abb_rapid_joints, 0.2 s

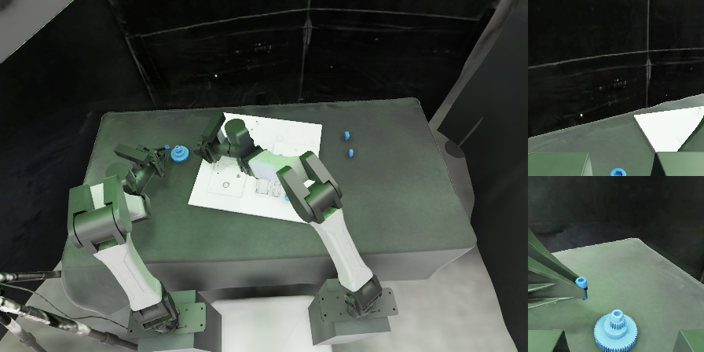R joints 33 137 94 29 -30 -7, 487 171 69, 42 88 -20, 90 -43 0, 26. L joints 15 115 43 72 41 2, 479 269 86, 90 -43 0, -43 -90 -3, 9. Camera -117 -12 889, 51 -2 -86, -7 -100 -2
T_ROB_R: MoveAbsJ [33.4,136.6,93.6,29.3,-30.2,-7.0], vmax, fine, tool0;
T_ROB_R: g_MoveTo 25.9;
T_ROB_L: MoveAbsJ [15.4,115.0,42.8,72.4,41.3,1.7], vmax, fine, tool0;
T_ROB_L: g_MoveTo 9.4;

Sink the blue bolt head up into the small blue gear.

T_ROB_L: MoveAbsJ [13.2,118.8,47.2,69.8,38.7,1.2], vmax, fine, tool0;
T_ROB_L: g_MoveTo 2.5;
